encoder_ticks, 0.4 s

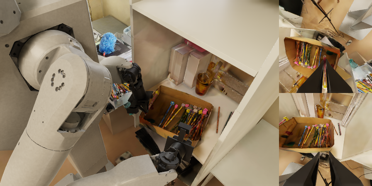R joints 46 2 -34 134 2 -22 44, 287 -379 342, 85 18 -50, 25 -96 9, 26. L joints 31 21 -73 -121 -53 17 85, 291 -159 334, 7 -36 -93, -40 85 -36, 6. Camera -124 -527 1053, 48 48 -73, 70 -71 0
2569,2066,1659,3572,2068,1794,2549,26,2404,2287,1219,676,1442,2239,3017,6

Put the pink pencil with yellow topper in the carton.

2569,2066,1659,3572,2068,1794,2549,27,2463,2234,1144,793,1413,2205,2982,0
